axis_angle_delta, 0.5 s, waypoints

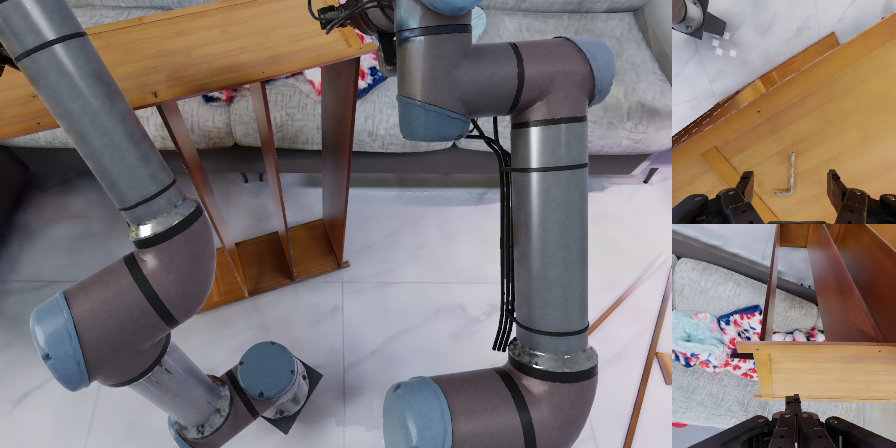R 441 357 1067, 45 62 -65, -81 59 0, 0. L 113 736 1018, 32 11 -94, -34 94 0, 69. Camera -77 60 1479, 43 24 -87, 53 -85 2

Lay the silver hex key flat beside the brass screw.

right position: 0.0 0.0 0.0
left position: 3.0 1.6 -2.8; rotation: -0.12 -0.03 0.99 0.6; gripper: 7.0
